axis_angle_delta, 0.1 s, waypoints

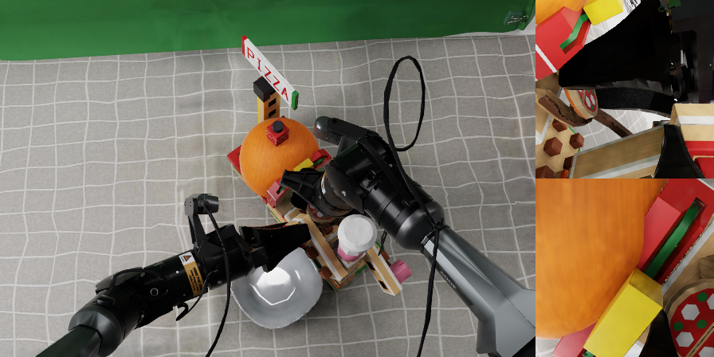R 392 -60 96, 19 8 -98, -36 -92 -14, 50. L 334 -9 160, 35 -93 -12, -37 -26 89, 31. Camera 94 41 929, 38 -3 -92, -7 -100 0

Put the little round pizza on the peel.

right position: 0.0 -0.2 -0.2; rotation: -1.00 0.01 -0.04 0.5; gripper: 3.8
left position: 0.0 0.0 0.1; rotation: 0.22 -0.78 -0.58 0.5; gripper: 1.8
